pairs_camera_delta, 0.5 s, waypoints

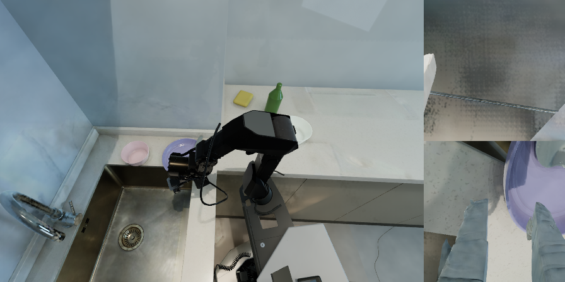R -61 123 759, -18 26 95, -42 -89 16, 29. L 99 673 269, -93 31 21, -12 -78 61, 101. Camera 964, 0 -60 -80

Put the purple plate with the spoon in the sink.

R: position x=-10 y=+13 z=+44 rotation rx=-0.2 ry=+0.0 rz=+0.2 grip=-1
